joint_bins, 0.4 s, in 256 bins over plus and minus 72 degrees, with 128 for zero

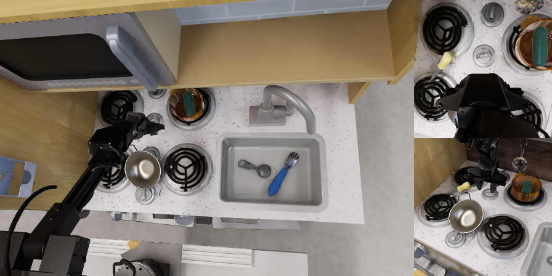R joints 1 12 28 18 35 -23, 333 28 143, 27 16 -95, 21 -97 -10, 28. Camera 151 -249 767, 25 19 -95, 6 -98 -18

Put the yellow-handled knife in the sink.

148 137 114 108 140 198 138
